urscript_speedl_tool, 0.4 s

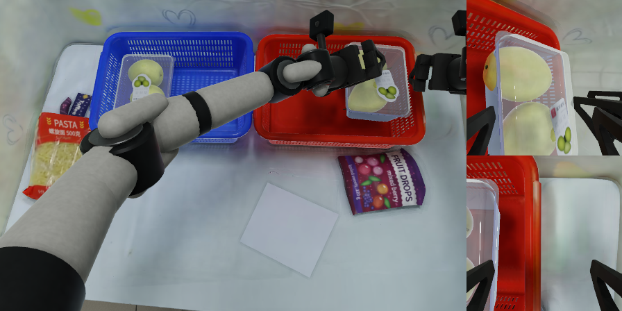R 374 675 432, -6 89 44, 99 10 -6, 88. L 222 649 447, 72 54 44, 65 -75 -13, 90. Camera 826, -4 93 38, 100 5 0

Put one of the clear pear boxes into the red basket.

speedl(in_tool([-0.009, 0.019, 0.022, -0.02, -0.01, 0.00]), a=5) # right
rq_move(0) # right
speedl(in_tool([-0.014, -0.010, 0.025, -0.01, 0.02, -0.03]), a=5) # left
rq_move(0) # left
